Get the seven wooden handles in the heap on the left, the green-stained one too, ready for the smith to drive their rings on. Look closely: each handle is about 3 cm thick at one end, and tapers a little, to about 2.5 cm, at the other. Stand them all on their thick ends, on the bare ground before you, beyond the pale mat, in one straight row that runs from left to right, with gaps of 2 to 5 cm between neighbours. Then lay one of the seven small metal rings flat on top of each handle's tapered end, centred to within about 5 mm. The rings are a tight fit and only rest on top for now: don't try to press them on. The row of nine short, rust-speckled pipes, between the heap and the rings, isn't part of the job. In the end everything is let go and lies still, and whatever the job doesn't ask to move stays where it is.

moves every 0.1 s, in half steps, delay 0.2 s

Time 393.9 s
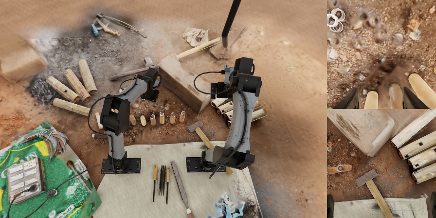C563 R566667359501589545600499499098 L477727392505598520596500473043

L429574608494472502500
L437576576496478502500
L445574553496484502500
L462556528498490500500
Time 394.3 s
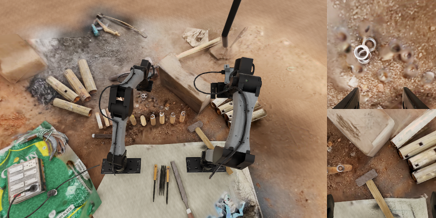C563 R566667359501589545600499499098 L465741410502599516599501487043

L477542523504494500500
L489518515
L494512502
L494512496
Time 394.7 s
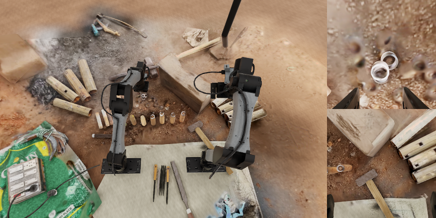C563 R566667359501589545600499499098 L460748414501599516600501491043

L494512496
L496512494
L494512496
L494512496
L496510496
L496506496
L498504498
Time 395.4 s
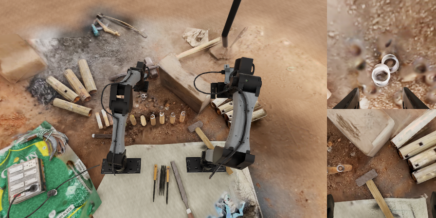C563 R566667359501589545600499499098 L460749414501599516600501491043

hold
hold
hold
L500518500
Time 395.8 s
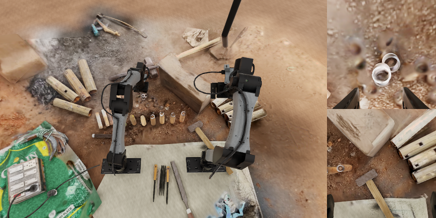C563 R566667359501589545600499499098 L460750414501599515600501491043

L500534498
L500546494
L500548492
L500534496
L500522498
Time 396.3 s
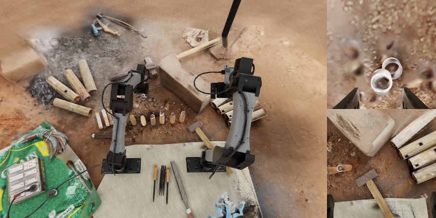C563 R566667359501589545600499499098 L460756414501599516600501491043

L502514502
L502514504
L502510502
L502504502
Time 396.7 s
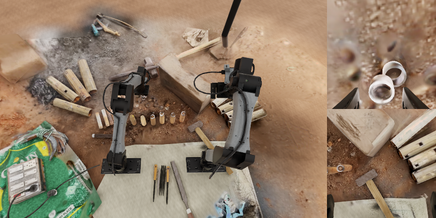C563 R566667359501589545600499499098 L460759414501599515600501491043

L502498506
L502496506
L502496504
L502496504
L502496504
L502496504
L502496504
L502496504
L502496504
L502496504
L502496504
L502496504500500500476
L502496504500500500475
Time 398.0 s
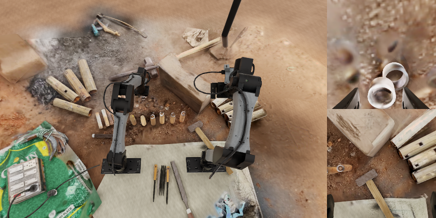C563 R566667359501589545600499499098 L460761413501599515600501491043

L500498502500500500488
L500502496498500500494
L500502496498500500494
L500502496498500500494
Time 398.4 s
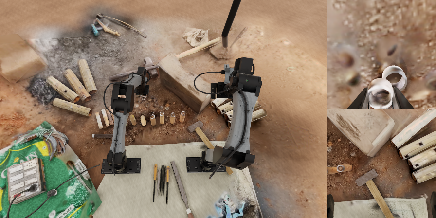C563 R566667359501589545600499499098 L460760414501599516600501491025

L502482506500500500504
L503464516
L503428518
L503404516
L505386480504504498500
L509364456508508498500
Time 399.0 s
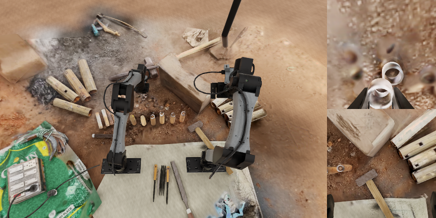C563 R566667359501589545600499499098 L460754414500599511600501491025

L507348414510514499500
L503350384512516499500
L503380354508520498500
L504410340506522498500
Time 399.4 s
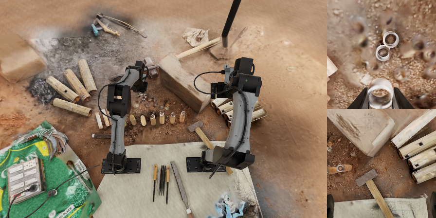C563 R566667359501589545600499499098 L458736402500599511599501489025

L505446342504522498500
L507468346504520498500
L520492371504518496500
L526508393504514496500
